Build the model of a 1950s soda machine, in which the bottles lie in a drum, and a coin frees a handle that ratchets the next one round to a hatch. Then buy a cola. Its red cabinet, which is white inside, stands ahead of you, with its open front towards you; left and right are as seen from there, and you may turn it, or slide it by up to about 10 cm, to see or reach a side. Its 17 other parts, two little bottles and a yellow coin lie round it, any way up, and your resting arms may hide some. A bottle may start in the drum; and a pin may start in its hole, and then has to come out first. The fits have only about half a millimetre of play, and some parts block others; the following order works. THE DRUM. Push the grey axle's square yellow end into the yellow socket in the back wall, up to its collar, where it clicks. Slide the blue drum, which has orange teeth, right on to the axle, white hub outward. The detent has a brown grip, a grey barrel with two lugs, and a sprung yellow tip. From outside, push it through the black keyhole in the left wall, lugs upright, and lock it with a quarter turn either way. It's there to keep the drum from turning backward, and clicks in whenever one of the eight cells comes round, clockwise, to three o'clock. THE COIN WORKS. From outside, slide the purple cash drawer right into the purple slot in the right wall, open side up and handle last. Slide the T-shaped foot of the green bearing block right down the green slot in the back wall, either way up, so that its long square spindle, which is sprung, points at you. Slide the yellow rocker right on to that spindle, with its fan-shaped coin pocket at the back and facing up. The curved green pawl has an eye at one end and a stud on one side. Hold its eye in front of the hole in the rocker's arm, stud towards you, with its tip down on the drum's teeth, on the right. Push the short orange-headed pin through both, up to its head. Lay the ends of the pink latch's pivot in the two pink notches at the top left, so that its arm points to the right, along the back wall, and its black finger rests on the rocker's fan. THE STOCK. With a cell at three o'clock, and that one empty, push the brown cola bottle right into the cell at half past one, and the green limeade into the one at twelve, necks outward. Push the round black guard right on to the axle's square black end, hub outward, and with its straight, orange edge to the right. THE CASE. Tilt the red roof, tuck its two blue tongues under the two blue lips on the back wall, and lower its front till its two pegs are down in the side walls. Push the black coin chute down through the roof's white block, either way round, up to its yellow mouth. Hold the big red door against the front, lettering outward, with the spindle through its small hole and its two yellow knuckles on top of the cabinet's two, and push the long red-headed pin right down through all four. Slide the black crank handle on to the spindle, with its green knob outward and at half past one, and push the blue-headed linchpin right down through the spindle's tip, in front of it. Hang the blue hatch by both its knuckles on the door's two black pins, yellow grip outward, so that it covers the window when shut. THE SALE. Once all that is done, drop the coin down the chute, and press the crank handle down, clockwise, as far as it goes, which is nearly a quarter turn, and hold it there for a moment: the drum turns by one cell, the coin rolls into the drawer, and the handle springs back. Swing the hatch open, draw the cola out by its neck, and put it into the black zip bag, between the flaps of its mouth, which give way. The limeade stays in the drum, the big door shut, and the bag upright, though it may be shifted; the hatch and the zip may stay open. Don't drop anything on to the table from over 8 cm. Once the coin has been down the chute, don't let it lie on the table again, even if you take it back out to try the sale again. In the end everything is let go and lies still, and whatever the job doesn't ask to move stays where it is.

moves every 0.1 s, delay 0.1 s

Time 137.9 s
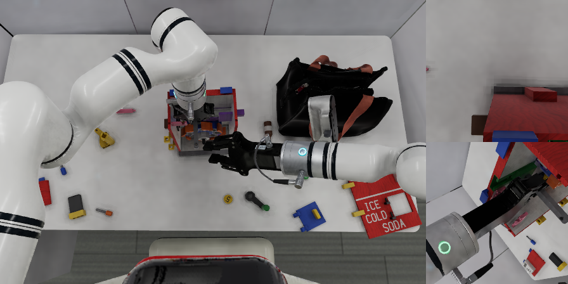C575 R496645285413545518530578445027e609601236 L488676311500600500600500505010e448587277

L500503500
hold
hold
L500500500
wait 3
L500500500500500500514
L500500500500500500514
L500500500500500500511
hold
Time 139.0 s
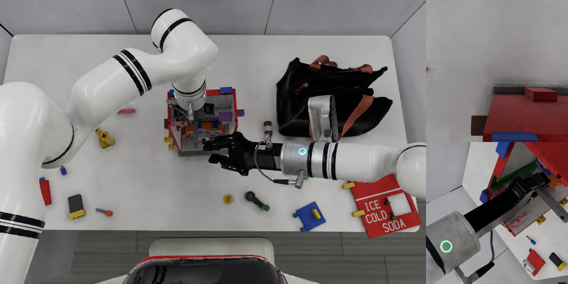C575 R496645285413545518530578445027e609601236 L488676311500600500600500505020e448587277

hold
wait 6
L500491500
L500481500
L500472501500502500500
L501470500500504499500
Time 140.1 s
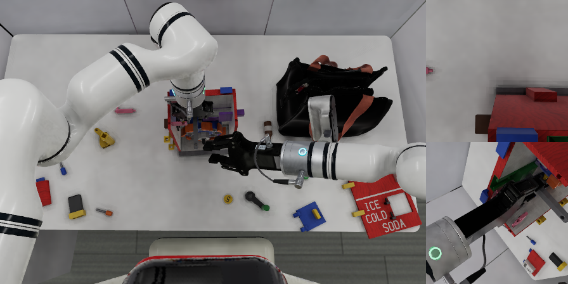C575 R496645285413545518530578445027e609601236 L487672312499600500600501504022e448584278

L498466500500505499500
L494464501499506500500
L483464500499506500500
L475466497500506500500
L466479496500503500508
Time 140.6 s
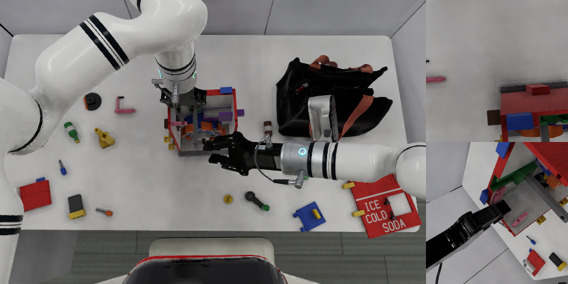C575 R496645285413545518530578445027e609601236 L482655311498600500600502493022e443576278

L464491496499499499508
L462497494499497499505
L476498496
L477504495499497499500e477508496
L473509493499496499500e472512494
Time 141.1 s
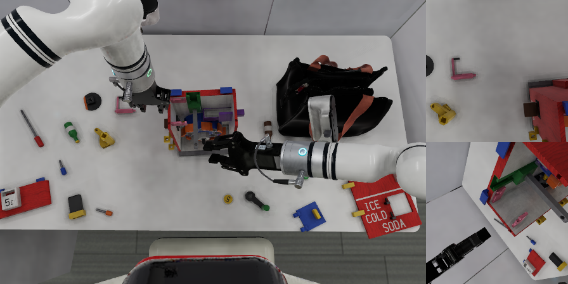C575 R496645285413545518530578445027e609601236 L467652309499600500600501493030e426574277

L464512494499495501500
L466515495500494500505
L469518495500493499505
L467520494500492500500
L480512497500495500500
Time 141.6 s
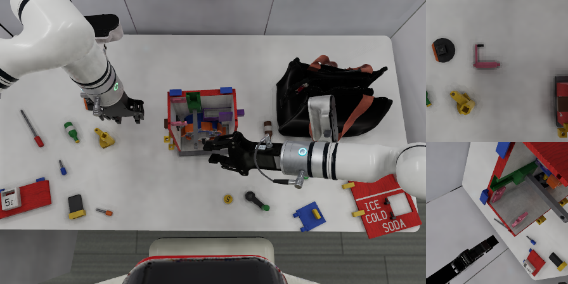C575 R496645285413545518530578445027e609601236 L452659306499600499600501502034e413579273

L481515497500495500500
L479520496500494499500
L474523494499493500500
L476525494500492500500
L478527494500491500500
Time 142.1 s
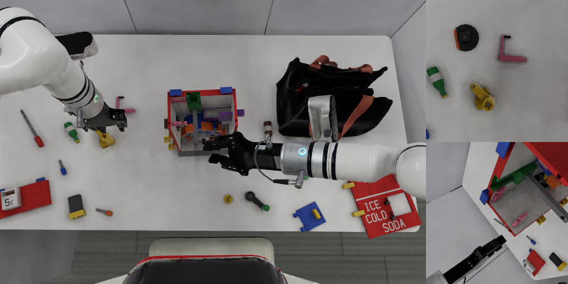C575 R496645285413545518530578445027e609601236 L441668304500600499599500513034e404584268

L478527494500492500500
L482527495500492500500
L486527495500492500500e493520489
L489524495499494500500e495520491
L492520495499495499500
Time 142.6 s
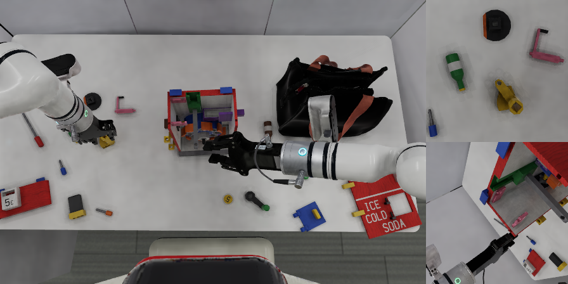C575 R496645285413545518530578445027e609601236 L432682301500600499597500526034e398591263

L494515497500496499500
L496509499
L497508499500498500500
L498508499500497500500
L498509498
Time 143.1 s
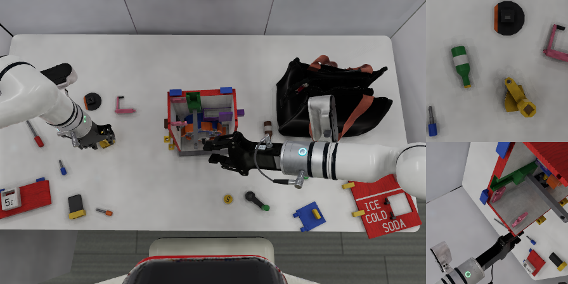C575 R496645285413545518530578445027e609601236 L430687301501600499595500531034e397596260

L498507499500498500500
L498507499
L498506499500498500500
L498507498
L498505499
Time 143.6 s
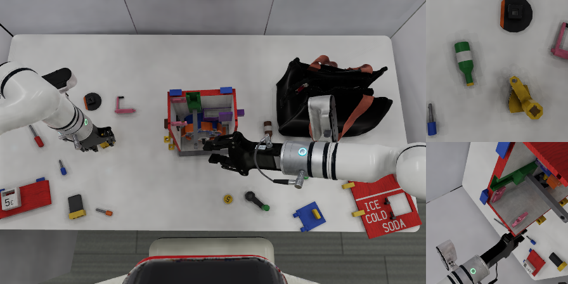C575 R496645285413545518530578445027e609601236 L429691300501600499594499534034e397597260

L499503499
hold
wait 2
L496507509
L493513518
L495515519500499499500
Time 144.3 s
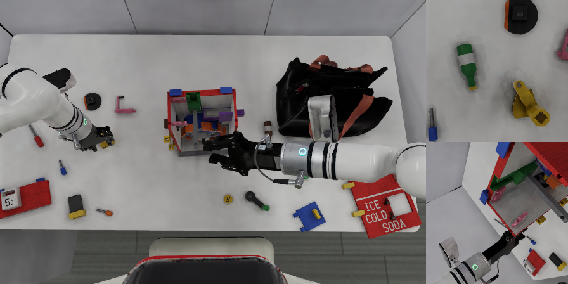C575 R496645285413545518530578445027e609601236 L427694302500600499594500535034e398599260

L499514515
L502508507
L504508504
L502510504
L501511504
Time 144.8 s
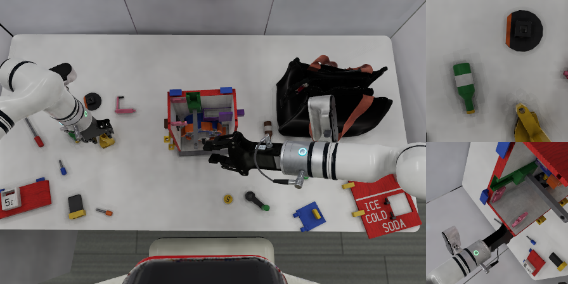C575 R496645285413545518530578445027e609601236 L425700308501600499594500535034e403602262

L502509504
L502505503
L503504501
L502505501
L502506500
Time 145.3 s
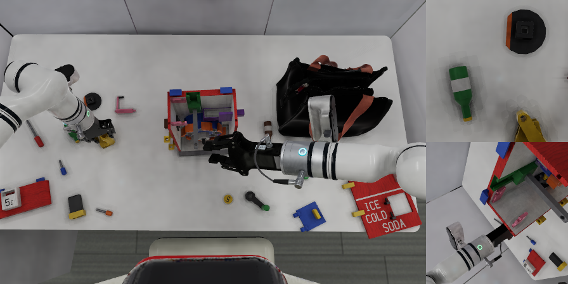C575 R496645285413545518530578445027e609601236 L425704309501600499593499536034e406604263

L501506500
L501505500
L501503500500500500465
L501501500500500500465
L500500500500500500478
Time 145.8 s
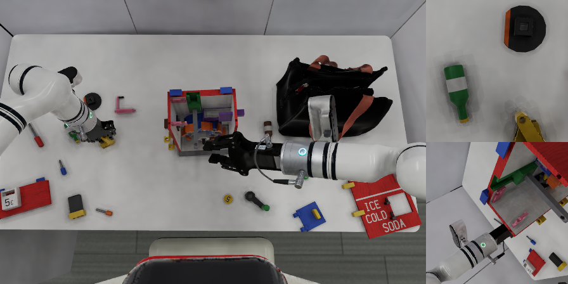C575 R496645285413545518530578445027e609601236 L425706309502600499593499535021e407605263

L500500500500500500481
L500500500500500500481
L500500500500500500481
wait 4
R503515497493501498500 L500495500
R506530494486502496500 L500490499
R505525495489501496500 L499492500
R504523496489501496500 L504487495501505498490
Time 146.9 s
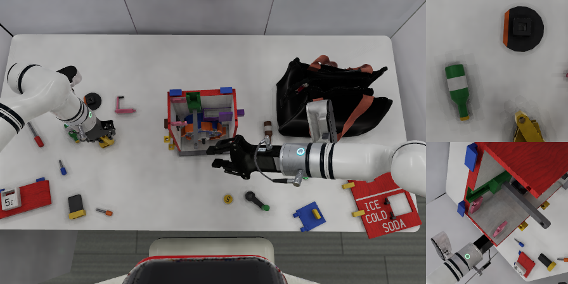C575 R498652284415550514531571436027e608602238 L425704309501600499594499535020e405604263

R505530495486502495500 L511481489503510496490
R504525494489501496500 L507485492502507497490
R504524495489502496500e493509506 L506488490502508498490
R505530494486503495500e491511508 L513486487503512496490
R504524495490502496500 L510489490503509497490
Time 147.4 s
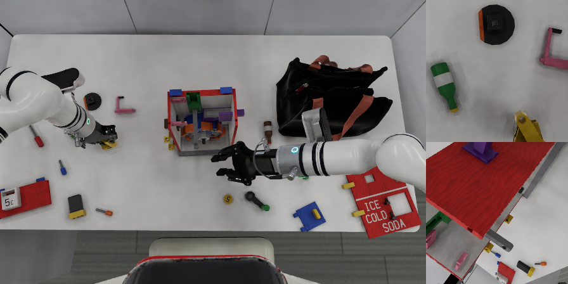C575 R500663282419558507533555423027e606603242 L429698305505600502597495522020e399601260

R503524495490502495500 L508490490503509497490
R506531494486503494500 L514487487504514496490
R505524494490502495500 L510490490503510497490
R503520495491502496500 L510490490504510497490
R503523495490502495500 L515488486506515497490
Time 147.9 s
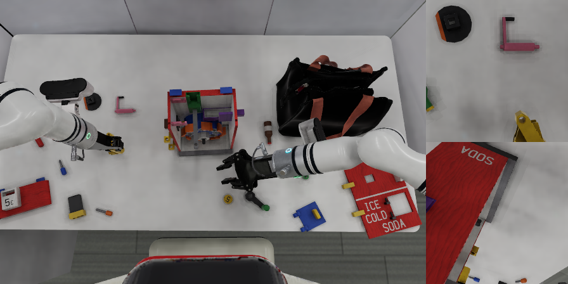C575 R504678279425566497533533412027e602606247 L436692298513599506599488498020e392599254

R502516496493502497500 L517487485507517496490
R499504498e497506499 L516488486507517497490e490502485
L516489487507516497490e491503485
L517490486507516497490
L517492487508516497490
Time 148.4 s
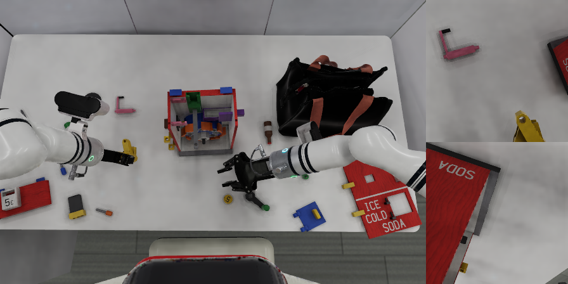C575 R504683278427568494532526409027e600608248 L446686290522597513593484466020e387599247

L517493488509517497490
L517495488509517498490
L517496489509516498490
L517497490509516498490
L517499490509516499490
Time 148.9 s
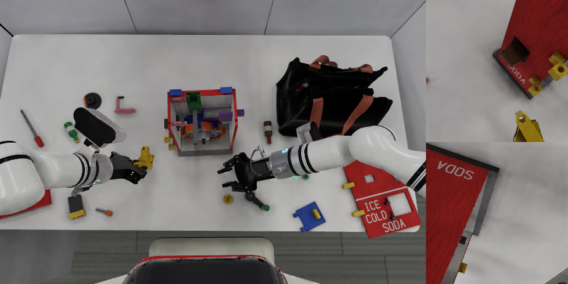C575 R504683278427568494532526409027e600608248 L455683285530593519579487440020e385599242

L518501492510516499490
L520502493510516498490e501515489
L519503493510515499490e502517488
L520504493510515499490
L520506495511516499490
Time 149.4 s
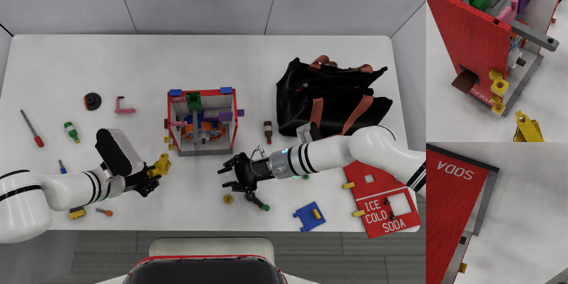C575 R504683278427568494532526409027e600608248 L465684281539588526555500416020e385605237

L519507496511515499490
L520509496511514499490
L520510497512514499490
L520511499512514500490
L520512499512514500490
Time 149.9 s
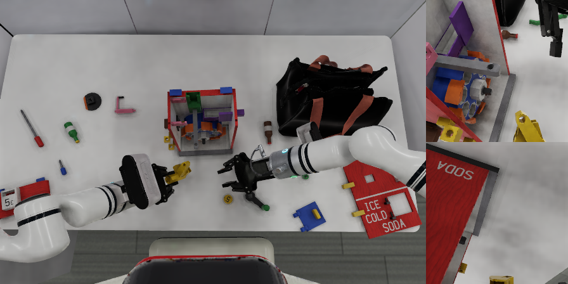C575 R504683278427568494532526409027e600608248 L475688279548582532530519406020e387612233

L520513500513514500490e509518488
L519514500513513500490e510519486
L520514500512512500490
L519513500512511501490
L513508500508508500490
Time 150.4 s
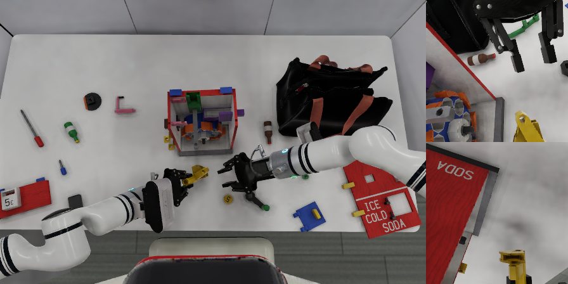C575 R504683278427568494532526409027e600608248 L484696279555575538506541409020e391620228

L511506500506506500490
L509507502507506501490e509512486
L509506500506505500490e509513484
L507505499502502499490
L506504500503503500490
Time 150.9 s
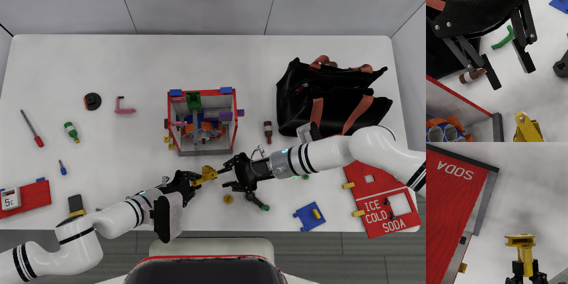C575 R504683278427568494532526409027e600608248 L489699279558571540495552415020e395625224

L505503500503503500490e506507491
L505503501503502500490e507508488
L505503500502501499490
L505503500503502499490
L503502500
